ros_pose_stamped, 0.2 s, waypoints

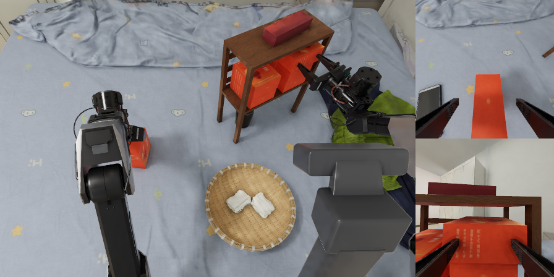R 616 -161 320, 87 48 3, 48 -88 2, 71. L 476 403 151, 47 -6 -88, -13 -99 0, 80. Camera 0 194 876, 53 -4 -85, -4 -100 2
right_pose: {position: {x: 0.6160, y: -0.1605, z: 0.3200}, orientation: {x: -0.671, y: -0.179, z: -0.698, w: 0.174}}
right_gripper: {position: 0.0708}
left_pose: {position: {x: 0.4764, y: 0.4034, z: 0.1507}, orientation: {x: 0.968, y: -0.063, z: 0.243, w: 0.014}}
left_gripper: {position: 0.0801}

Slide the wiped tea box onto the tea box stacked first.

right_pose: {position: {x: 0.6221, y: -0.1561, z: 0.3132}, orientation: {x: -0.678, y: -0.181, z: -0.691, w: 0.173}}
right_gripper: {position: 0.0717}
left_pose: {position: {x: 0.4765, y: 0.4033, z: 0.1508}, orientation: {x: 0.968, y: -0.063, z: 0.243, w: 0.014}}
left_gripper: {position: 0.0808}
